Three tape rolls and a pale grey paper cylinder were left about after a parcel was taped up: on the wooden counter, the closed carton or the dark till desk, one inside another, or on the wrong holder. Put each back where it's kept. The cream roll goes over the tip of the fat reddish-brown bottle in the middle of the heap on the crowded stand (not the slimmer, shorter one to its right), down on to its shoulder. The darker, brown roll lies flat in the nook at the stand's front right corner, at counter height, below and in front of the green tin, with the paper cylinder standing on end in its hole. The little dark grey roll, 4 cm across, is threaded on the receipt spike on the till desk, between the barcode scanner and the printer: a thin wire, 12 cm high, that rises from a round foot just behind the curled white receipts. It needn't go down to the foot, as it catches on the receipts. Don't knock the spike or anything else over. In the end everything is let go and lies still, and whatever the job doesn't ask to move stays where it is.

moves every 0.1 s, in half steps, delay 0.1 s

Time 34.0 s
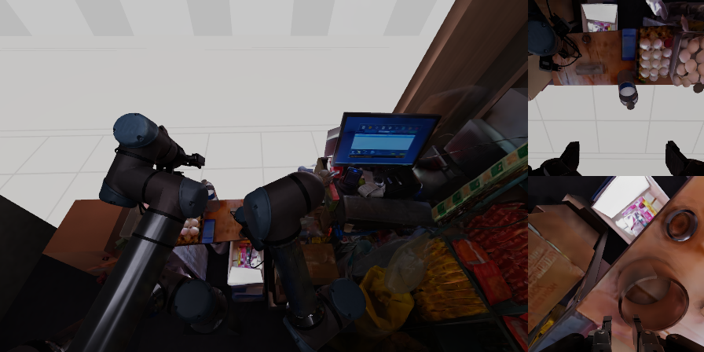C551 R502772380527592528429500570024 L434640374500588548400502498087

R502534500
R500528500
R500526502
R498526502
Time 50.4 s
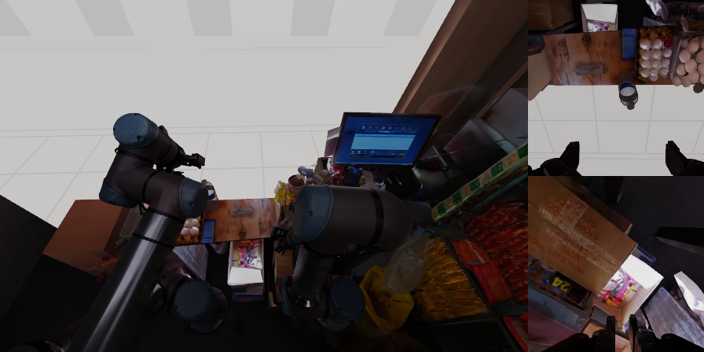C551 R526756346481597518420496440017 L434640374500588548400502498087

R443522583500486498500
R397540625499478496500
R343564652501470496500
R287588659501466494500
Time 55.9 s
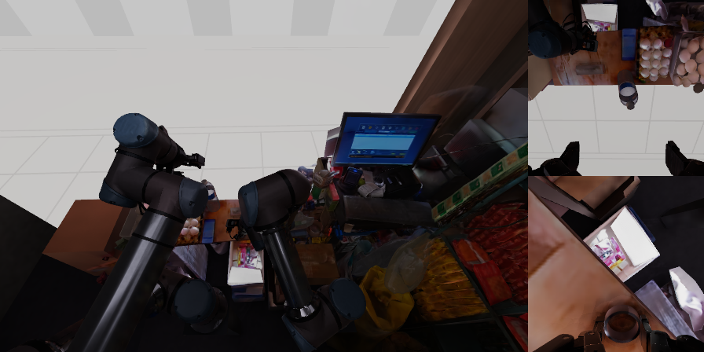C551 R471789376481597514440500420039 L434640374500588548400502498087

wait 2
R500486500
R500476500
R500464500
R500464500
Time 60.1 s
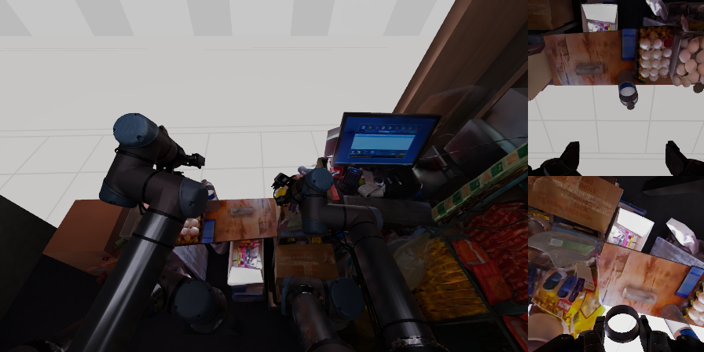C551 R524690369475590535409490461038 L434640374500588548400502498087

R507498493
R504502497
hold
hold
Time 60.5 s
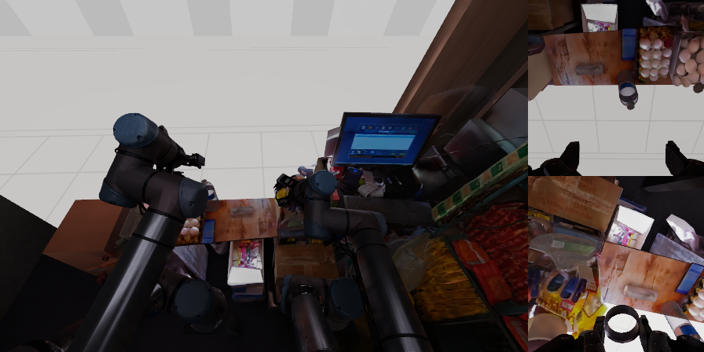C551 R525689368475590536408489462038 L434640374500588548400502498087

hold
hold
hold
R511496514
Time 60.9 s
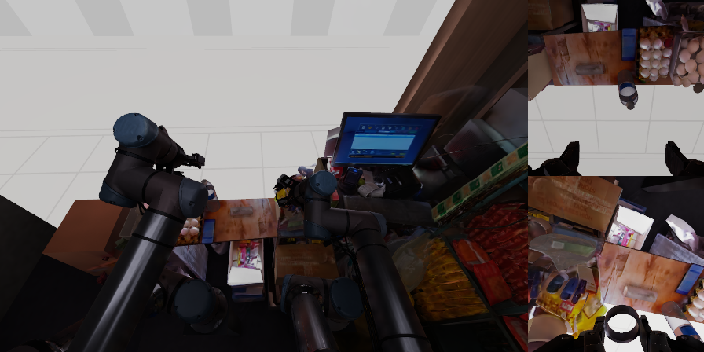C551 R525690368475590536408489462038 L434640374500588548400502498087

R546484548499506496490
R604470599496512493490
R676454654493520487490
R660460635494518489490
R725458663491524486490
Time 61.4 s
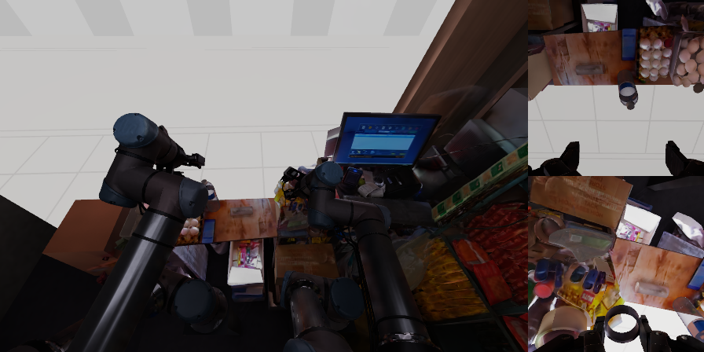C551 R538686381479591536406492467038 L434640374500588548400502498087

R677470619494518489490
R751472639489524488490
R699482605492518491490
R778486615488522490490
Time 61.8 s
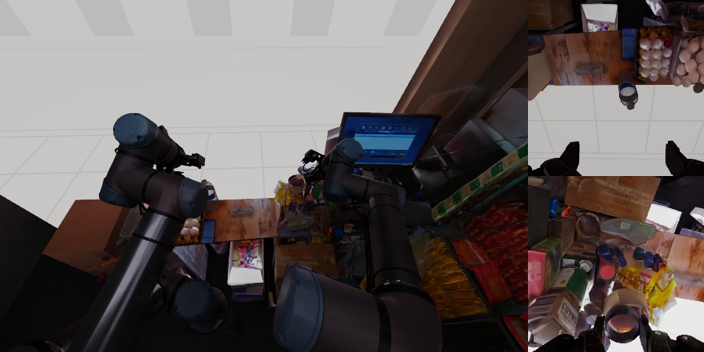C551 R563682397487593534403496475038 L434640374500588548400502498087

R719492584490518492490
R793500586488522492490
R728502560491516494490
R786512550489520494490
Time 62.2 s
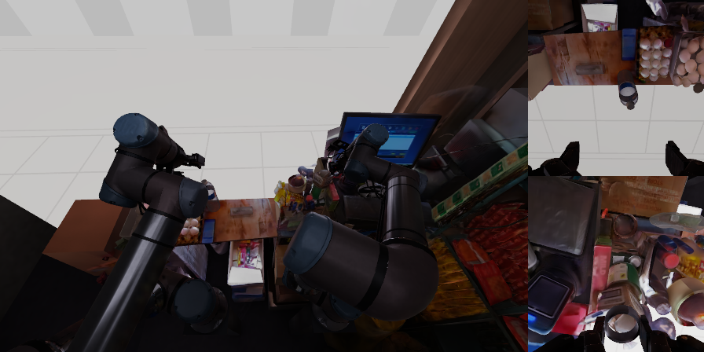C551 R593682408493595531401498483038 L434640374500588548400502498087

R719512531491514496490
R755520520489518496490
R752524506489516496490
R700520500491514498490
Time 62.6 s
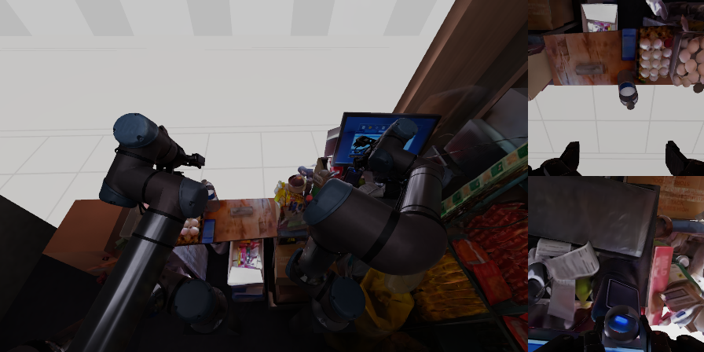C551 R626684412497596527400499491038 L434640374500588548400502498087

R664518495491510498490
R603512494494506499490
R562506496
R532502498
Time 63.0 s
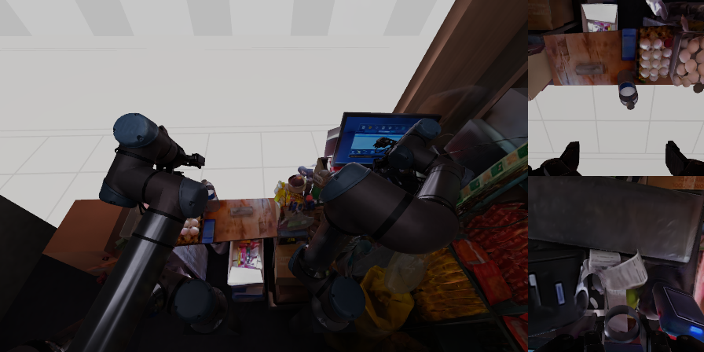C551 R640686412498597524400500494038 L434640374500588548400502498087

R516500499
R508500500
R504500499
hold
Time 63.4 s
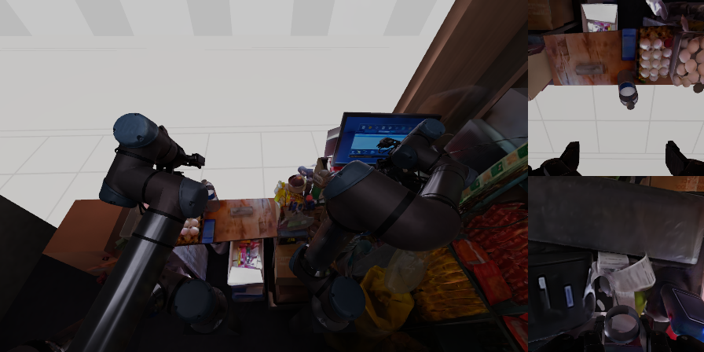C551 R642686412498597524400500494038 L434640374500588548400502498087

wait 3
R498512502
R499524504
R499532506
R499542506
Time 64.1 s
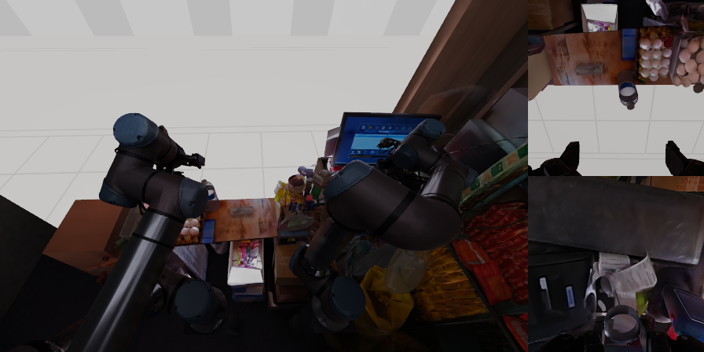C551 R643687412498597524400500494038 L434640374500588548400502498087

R499546506
R499542504
R501544504
R501546504
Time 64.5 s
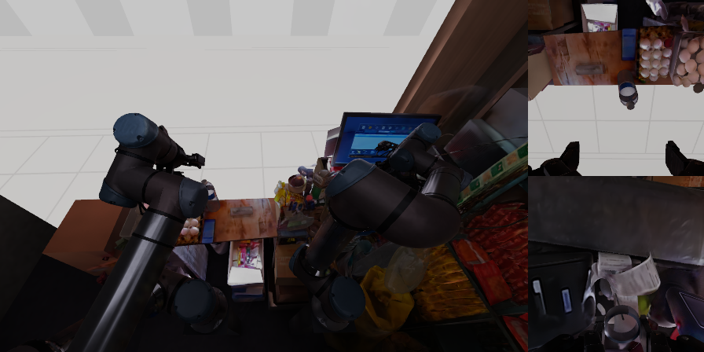C551 R643692413498597524400500494038 L434640374500588548400502498087

R501540504
R503542504
R502542502
R502538502
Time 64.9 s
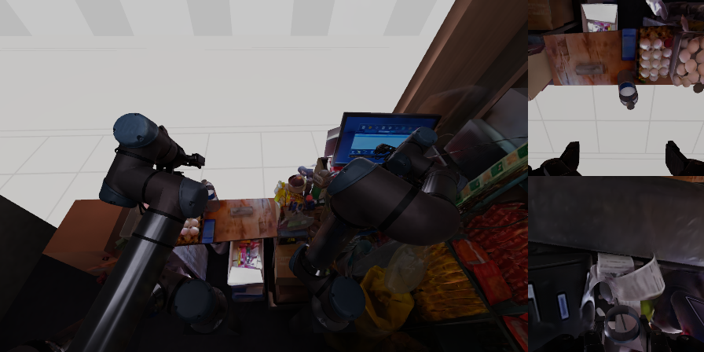C551 R643697413498597524400500494038 L434640374500588548400502498087

R502540502
R502544502
R502538502
R502534502
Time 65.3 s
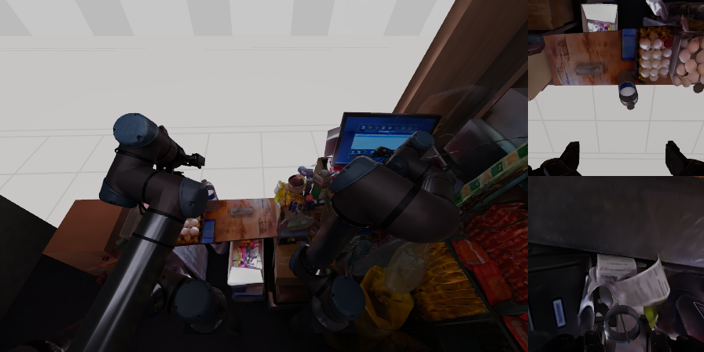C551 R643702413498597524400500494038 L434640374500588548400502498087

R502526502
R502520502
R502514500
R500510500502500500514
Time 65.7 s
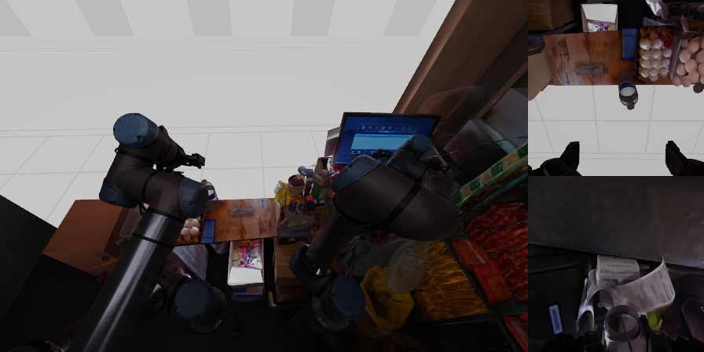C551 R644704414498597524400500494038 L434640374500588548400502498087

R500506500502500500514
R500504500500500500514
R498502500500500500514
R498502500500500500509
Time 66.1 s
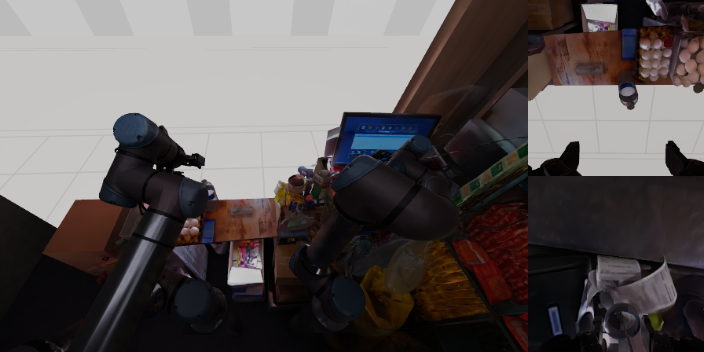C551 R644705413499597524400500495052 L434640374500588548400502498087

hold
hold
hold
hold
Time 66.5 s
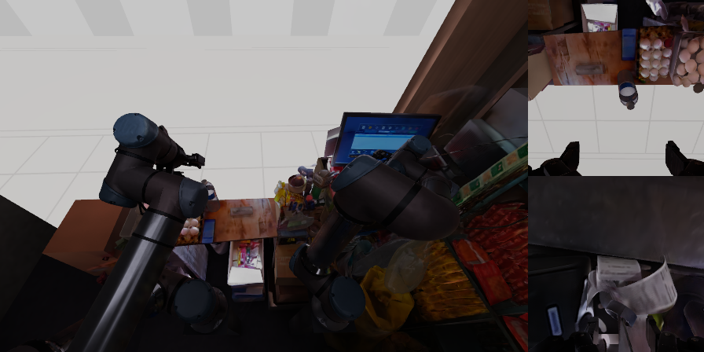C551 R644705414499597524400500495052 L434640374500588548400502498087

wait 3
R500488498
R500476498
R497464496
R497454496
R497450496
R495448497
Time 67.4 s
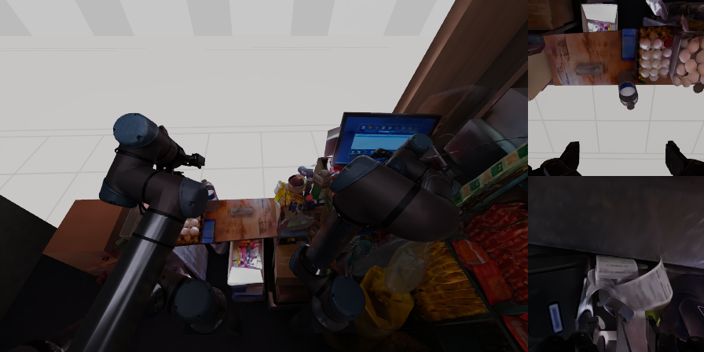C551 R643702413498597524400500495052 L434640374500588548400502498087

R495446495
R495446495
R495450495
R496450493500500500506
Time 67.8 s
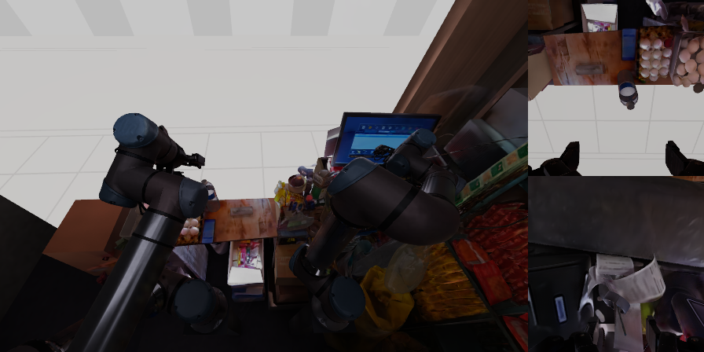C551 R643696413498597524400500495052 L434640374500588548400502498087

R496450491500500500506
R496450489500500500506
R495448487500500500506
R497448484
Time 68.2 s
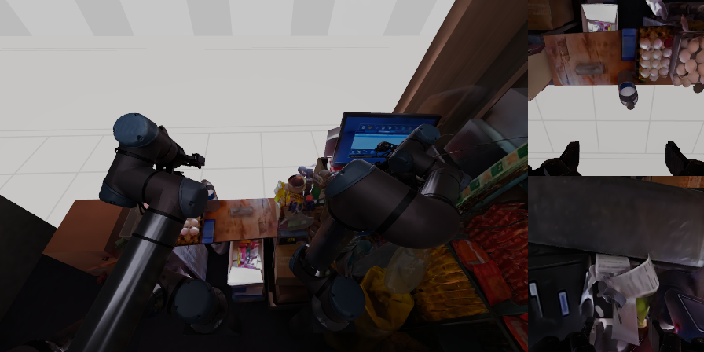C551 R642690411498597524400499495058 L434640374500588548400502498087

R497448484
R498458488
R498468492
R499480496
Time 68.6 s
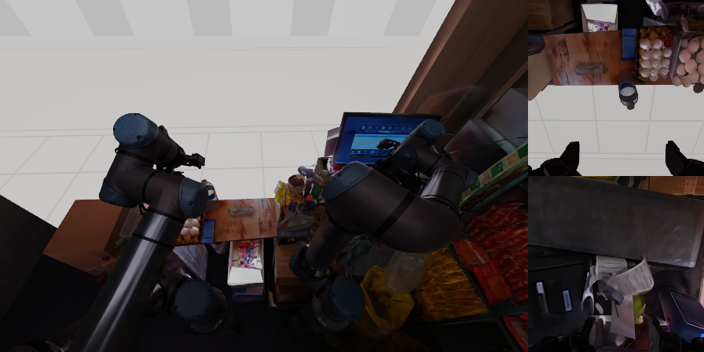C551 R641685410498597523400499495058 L434640374500588548400502498087

R500486498
R502492498
R502494500
R502494500
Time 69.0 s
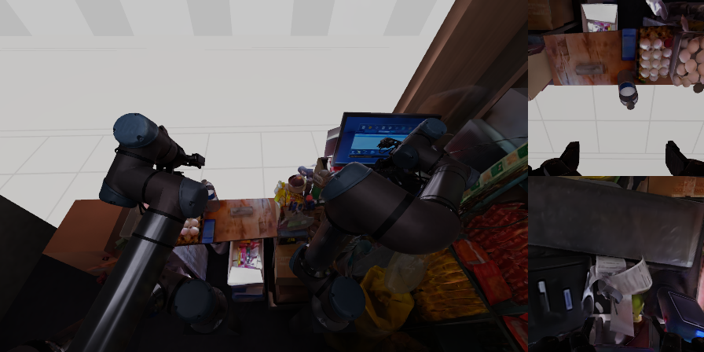C551 R641684410498597524400499495058 L434640374500588548400502498087

hold
hold
hold
hold
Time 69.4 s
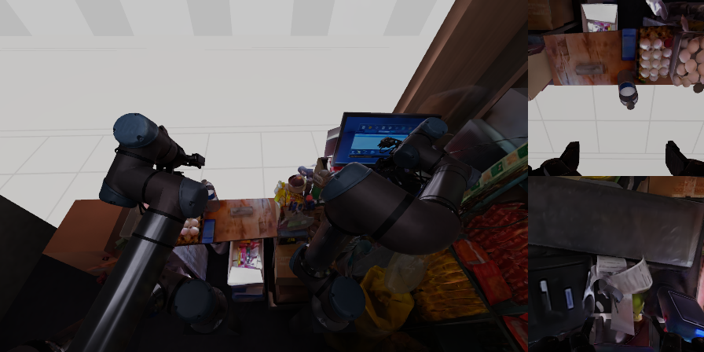C551 R641683410498597524400500495058 L434640374500588548400502498087

hold
R472502512502496502500
R395500537505484505500
R285496568509466514500
R298498561507468513500
R204494568508454521500
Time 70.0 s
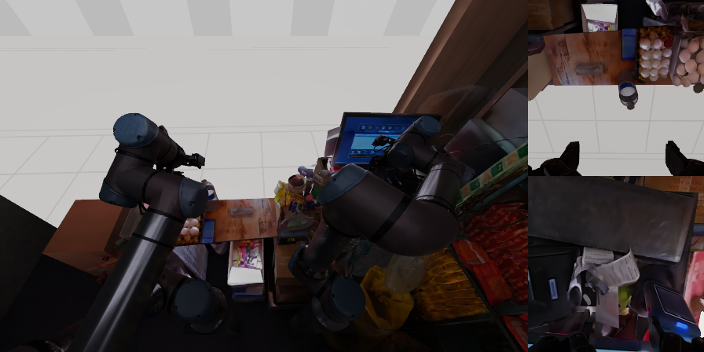C551 R627683415494596526401497486058 L434640374500588548400502498087

R264496546506464517500
R179492536507452523500
R249494520504462518500
R178492500505452524500
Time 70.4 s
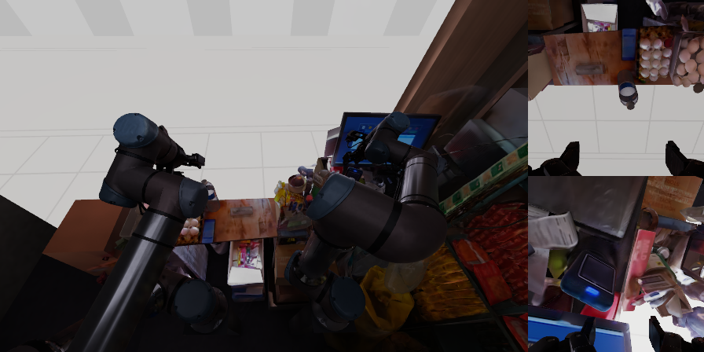C551 R595682421481595527405490469058 L434640374500588548400502498087

R251494491504462518500
R206492470502456522500
R280494469501466516500
R266492453500464518500
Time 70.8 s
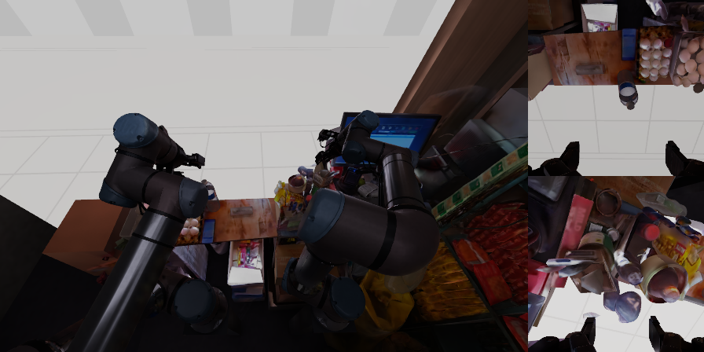C551 R562681420469592524413483453058 L434640374500588548400502498087

R305494452499468516500
R355496460498476513500
R407498472500484508500
R447500482499492504500
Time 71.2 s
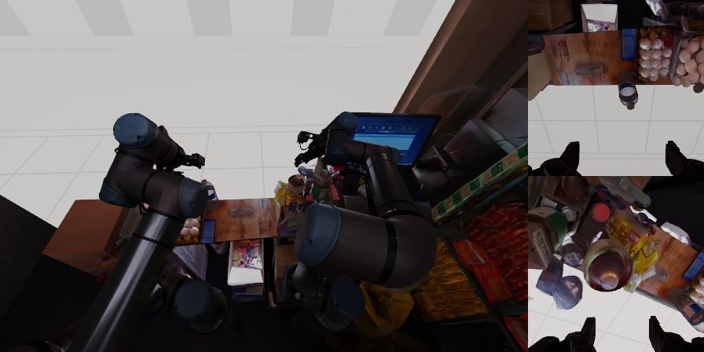C551 R540680415461590519421478443058 L434640374500588548400502498087

R474502491
R487502495
R493502497
R497502496
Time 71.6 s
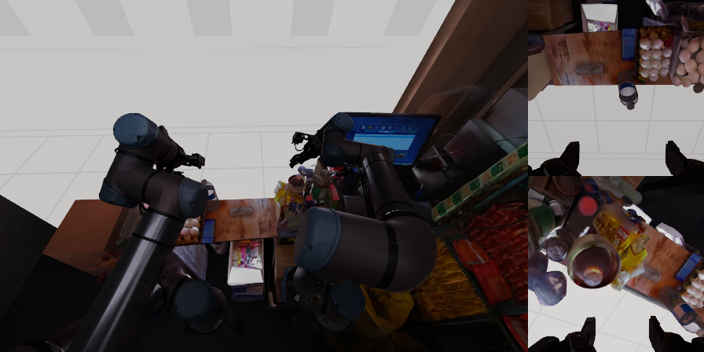C551 R537680414460590519422477442058 L434640374500588548400502498087

hold
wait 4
R497508505500498498500
R483530516498490492500
R459566531495476485500
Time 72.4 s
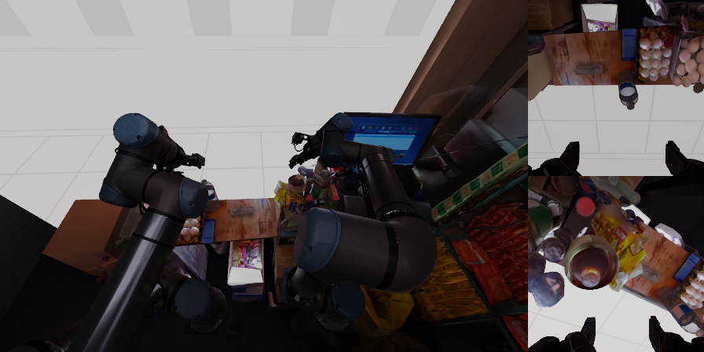C551 R537680414460590518422477442058 L434640374500588548400502498087

R428610547493460475500
R393656558491444465500
R357702561491430455500
R379668549492442463500
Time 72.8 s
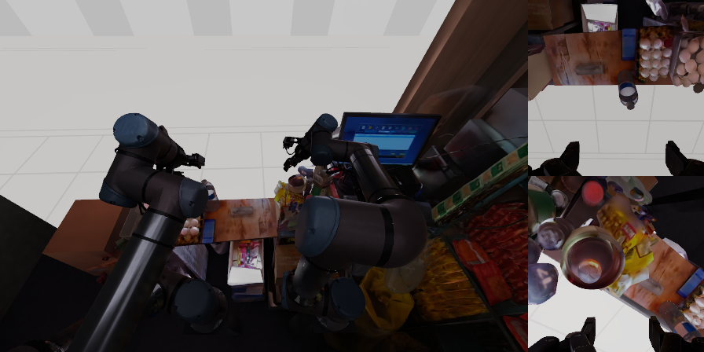C551 R528694419468594509431483430058 L434640374500588548400502498087

R353698542494434458500
R331726530495426454500
R359686520496440462500
R334718505498432458500
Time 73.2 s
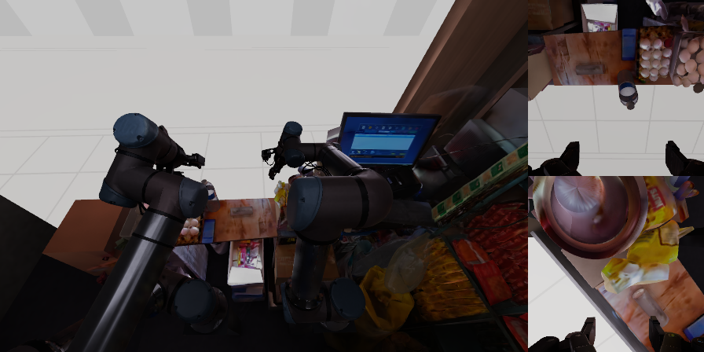C551 R510719424484599499451491413058 L434640374500588548400502498087

R375662499498450470500
R352694483499440464500
R338718465500434459500
R367680470502444467500
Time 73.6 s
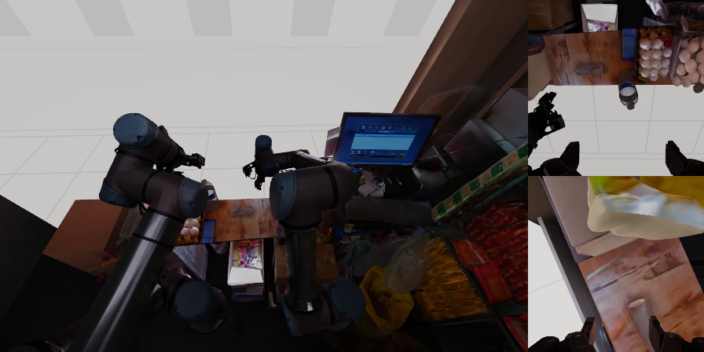C551 R493741423500600496472496404058 L434640374500588548400502498087

R360692455501440465500
R367686445503442467500
R378676441504446469500
R401644446503456475500
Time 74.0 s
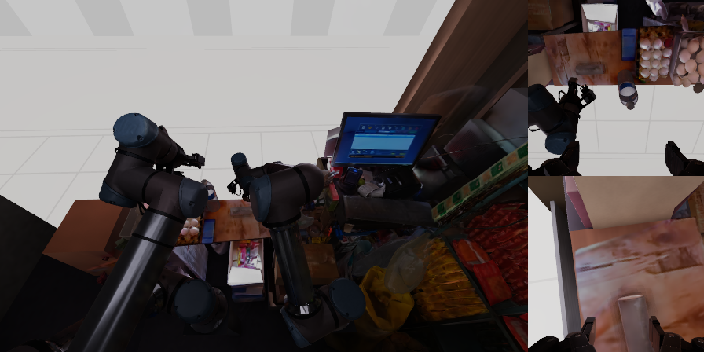C551 R475766417517599499499499400058 L434640374500588548400502498087

R433600461503470483500
R458560476502482489500
R477532488501492494500
R489516494
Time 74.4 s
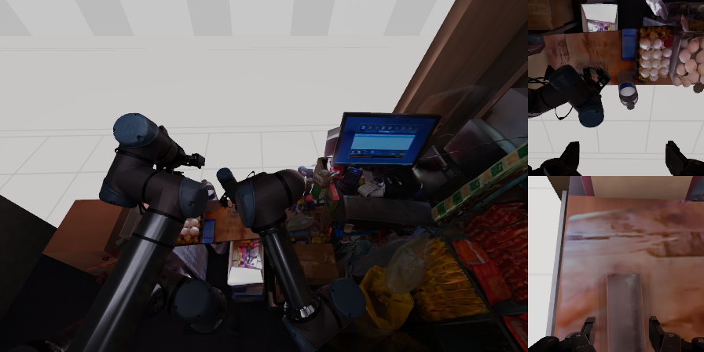C551 R469775413522598502508500400058 L434640374500588548400502498087

R494508499
R496504499
hold
hold
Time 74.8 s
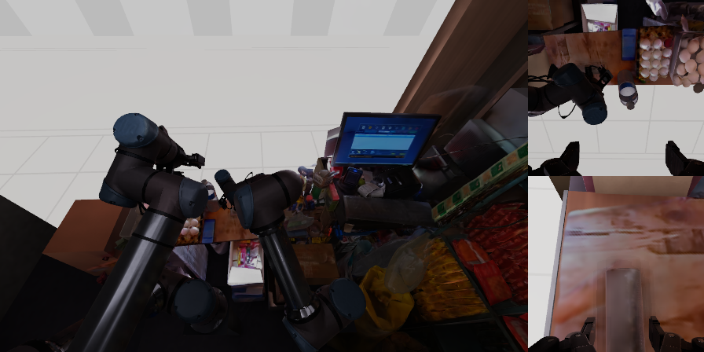C551 R468776413523597502509500400058 L434640374500588548400502498087

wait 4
R502512498500498502500
R501524496
R503534493500496502500
R503532493
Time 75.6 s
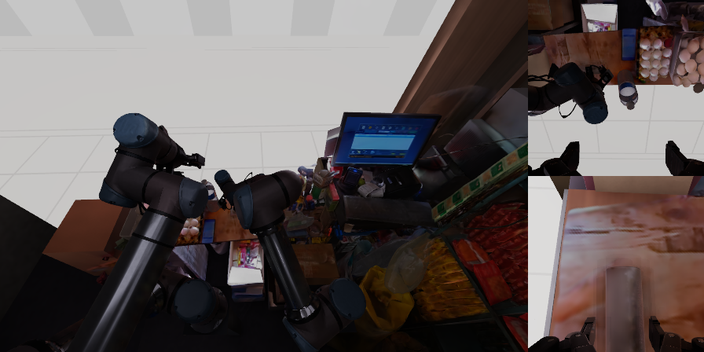C551 R468778413523597502509500400058 L434640374500588548400502498087

R503536495
R503538495
R501540496
R502544498
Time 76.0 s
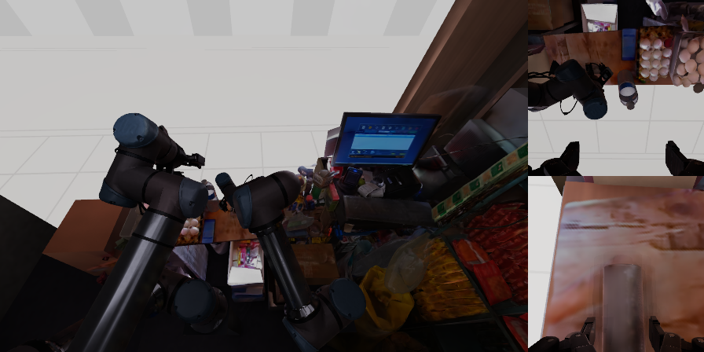C551 R468782412522597502510500401058 L434640374500588548400502498087

R502538498
R500530498
R500520500
R498514500
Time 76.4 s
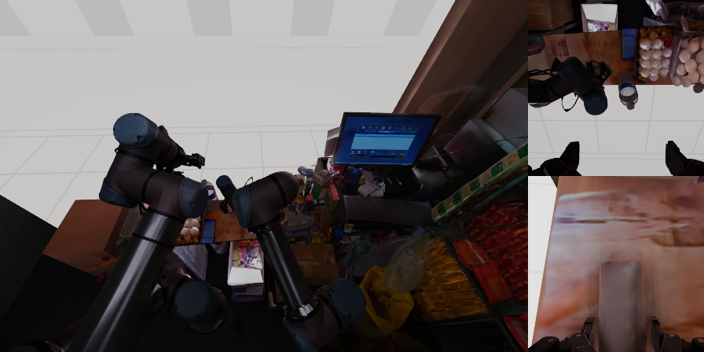C551 R469786412522597502510500401058 L434640374500588548400502498087

R498508500500500500460
R498504500500500500460
R500502500500500500460
hold
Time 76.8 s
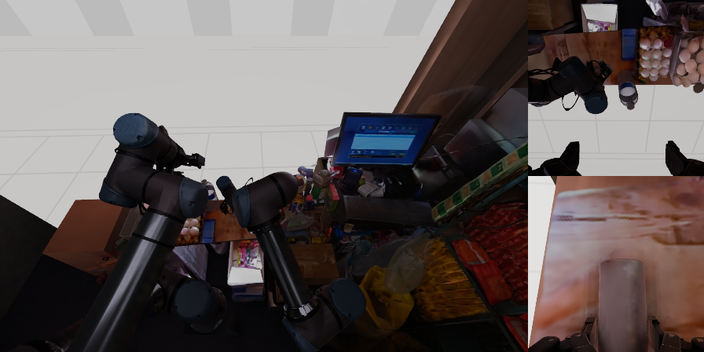C551 R469787412522597502510500401047 L434640374500588548400502498087

R500502500500500500460
R500502500500500500460
R500502500500500500460
hold
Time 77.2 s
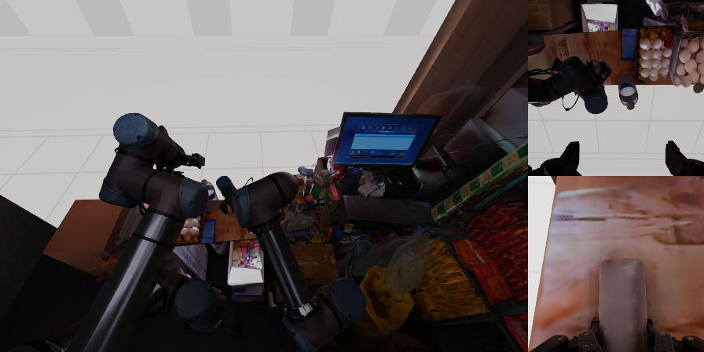C551 R469787412522597502510500401046 L434640374500588548400502498087

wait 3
R500488500
R500476500
R500464500
R500460500
R499462494502512500490
R500468488504526497490
R500478480504540497490
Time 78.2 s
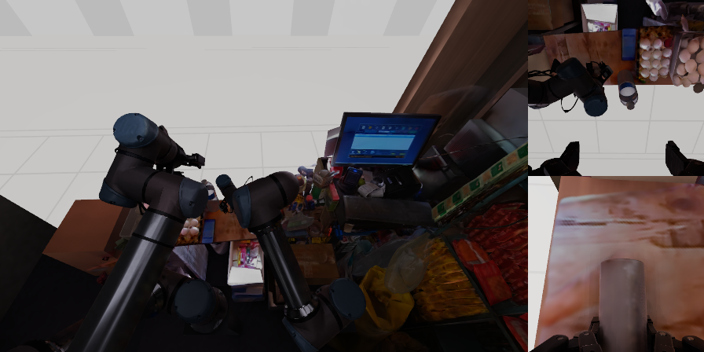C551 R468783412523597502508500400046 L434640374500588548400502498087

R499486474505550495490
R500490471505556495490
R498494470507560494490
R498494470507562496490
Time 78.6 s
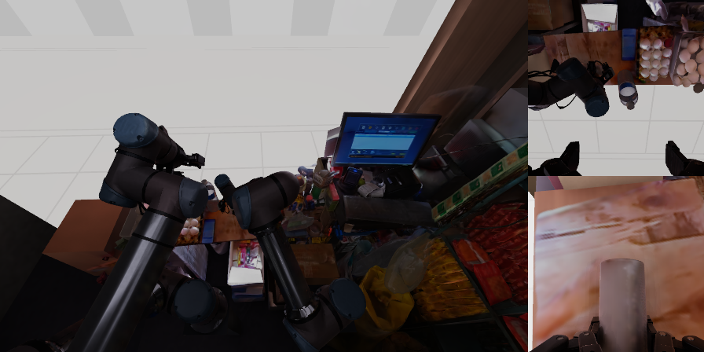C551 R469782408525597499487502401046 L434640374500588548400502498087

R498496470507564496490
R498496470507564496490
R498496468507564494490
R498496468507564494490
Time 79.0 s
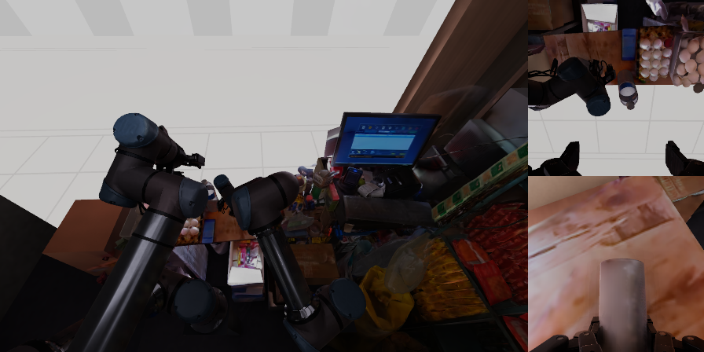C551 R468782405525597495461505408046 L434640374500588548400502498087

R498496468507564494490
R498496468507564494490
R498498470507562494490
R499498476505548497490
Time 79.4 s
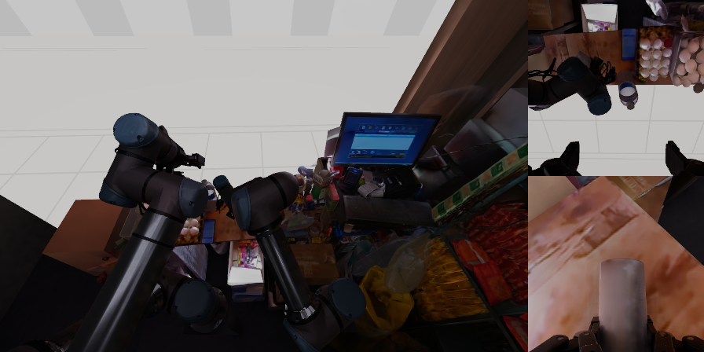C551 R468782401526596491439509422046 L434640374500588548400502498087

R500498478505544497490
R500496478505542497490
R500496480504540497490
R500496480504538497490
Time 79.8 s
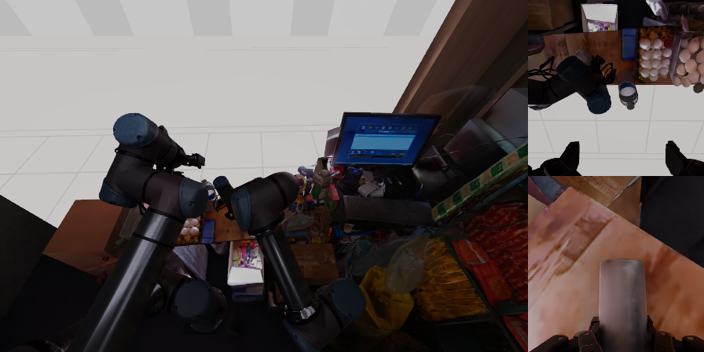C551 R468782398525596488425512435046 L434640374500588548400502498087

R500496482504538497490
R500496482504536497490
R501496484504532497490
R499496486504530497490
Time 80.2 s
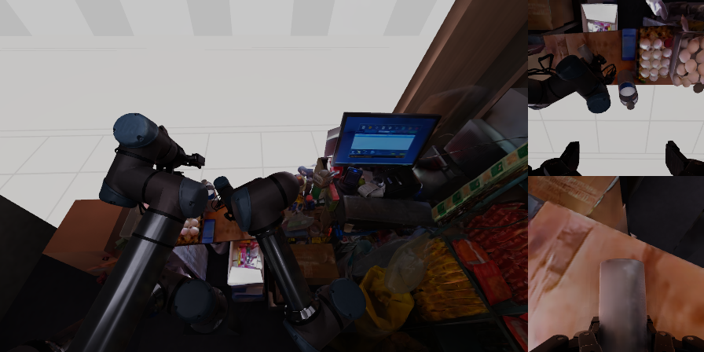C551 R468783396525596486416514447046 L434640374500588548400502498087

R500496488504526497490
R500496488504524497490
R500496490504522499490
R500496490502520500490
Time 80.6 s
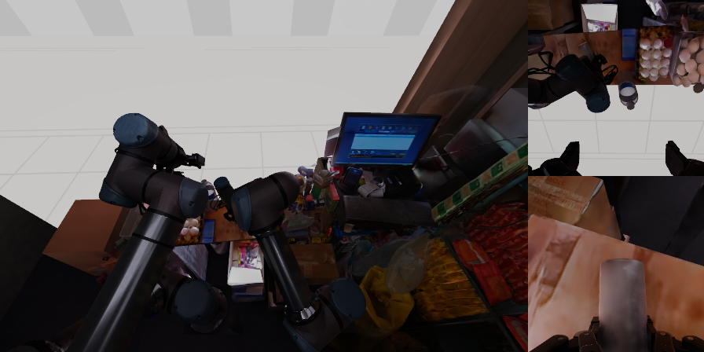C551 R468783394524596484411515457046 L434639374500588548400502498087

R500496490502518500490
R499496494502516500490
R501496494502516500490
R501496494502516500490
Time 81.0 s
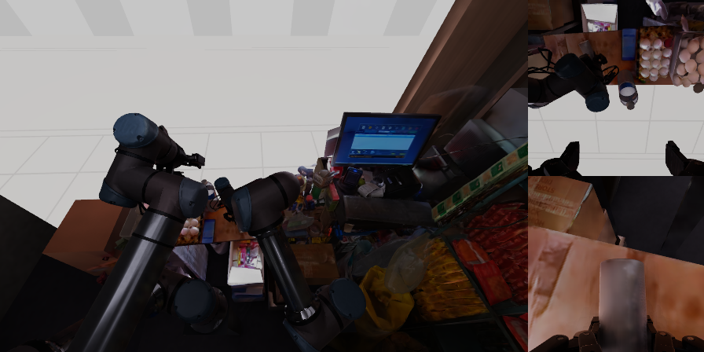C551 R468783393523596483408516463046 L434640374500588548400502498087

R501496494502516500490
R501496494502516500490
R501496494502516500490
R501496494502516498490
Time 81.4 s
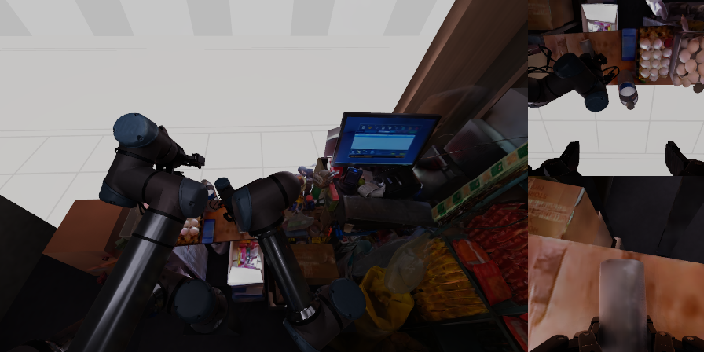C551 R468783392522596482406516470046 L434640374500588548400502498087

R499496494502516498490
R499496494502516498490
R499496496502512500490
R500494498502508500490
